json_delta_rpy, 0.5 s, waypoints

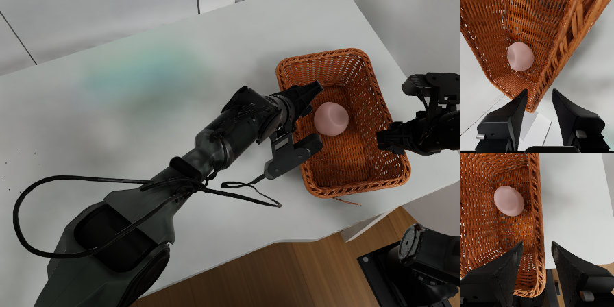R 203 -392 89, 33 16 -93, -22 -94 -25, 47. L 333 -237 90, 36 -49 -80, -2 85 -53, 47. Camera 18 2 760, 37 -14 -92, -36 -93 0

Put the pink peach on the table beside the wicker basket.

{"right": {"position": {"x": 24.0, "y": 14.7, "z": 45.2}, "rotation": {"roll": 6.8, "pitch": 10.4, "yaw": -13.2}, "grip": 0.65}, "left": {"position": {"x": 4.2, "y": 40.2, "z": 56.8}, "rotation": {"roll": -2.3, "pitch": 0.8, "yaw": 4.6}, "grip": 0.50}}
